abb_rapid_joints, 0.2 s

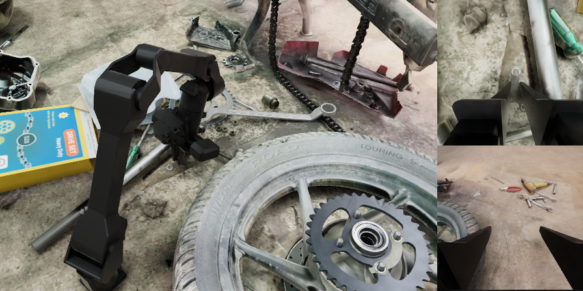R joints 0 70 74 -45 -1 0, 351 -396 274, 75 2 -66, 1 -100 -2, 86. L joints 13 123 88 -75 -8 -159, 309 492 14, -35 6 -94, 16 99 0, 15. Camera -117 22 695, 54 44 -71, 63 -78 -1
T_ROB_R: MoveAbsJ [0.5,70.2,74.1,-45.0,-0.6,0.5], vmax, fine, tool0;
T_ROB_R: g_MoveTo 85.9;
T_ROB_L: MoveAbsJ [12.6,123.1,88.3,-74.6,-7.8,-159.4], vmax, fine, tool0;
T_ROB_L: g_MoveTo 14.9;

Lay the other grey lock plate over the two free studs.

T_ROB_L: MoveAbsJ [12.5,123.2,88.0,-74.3,-7.8,-159.5], vmax, fine, tool0;
T_ROB_L: g_MoveTo 7.6;
